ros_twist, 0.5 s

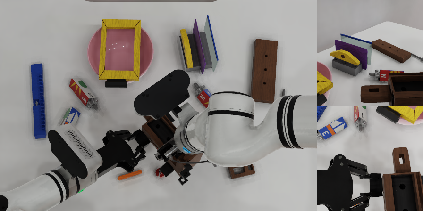R 314 -24 127, 10 16 -98, 63 -77 -7, 52. L 328 46 93, 50 -65 -57, -77 -64 5, 22. Camera 165 5 950, 27 0 -96, 0 -100 0

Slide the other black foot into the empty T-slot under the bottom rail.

right_twist: {linear: {x: 0.000, y: -0.002, z: 0.000}, angular: {x: -0.01, y: 0.00, z: 0.00}}
right_gripper: {position: 0.011}
left_twist: {linear: {x: 0.002, y: 0.002, z: -0.001}, angular: {x: 0.01, y: 0.00, z: 0.00}}
left_gripper: {position: 0.037}
